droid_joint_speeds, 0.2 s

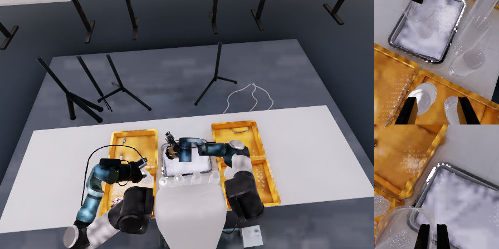R joints -77 -27 57 -111 -39 86 -29, 346 78 223, 36 31 -88, 49 -87 -10, 8. L joints 13 56 34 -141 91 78 130, 221 255 265, 24 -52 -82, -91 -42 0, 48. Camera -145 6 1334, 52 -2 -85, -9 -100 -2

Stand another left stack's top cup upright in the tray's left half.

[0.04, 0.02, 0.05, 0.02, 0.07, -0.04, 0.01, 0.89, 0.21, -0.15, 0.10, -0.03, 0.01, 0.01, 0.19, 0.00]
